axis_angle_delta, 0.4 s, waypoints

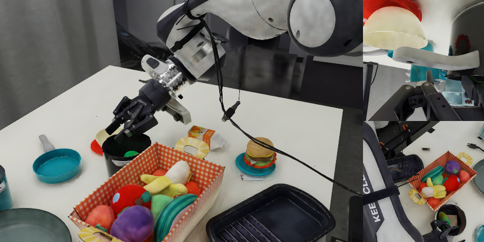R 736 -213 88, 42 76 -49, -87 49 1, 44. Camera 298 379 556, 35 -78 -52, -91 -40 0

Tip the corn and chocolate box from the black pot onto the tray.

position: -0.2 0.1 0.1; rotation: 0.04 0.27 0.96 0.5; gripper: 0.4
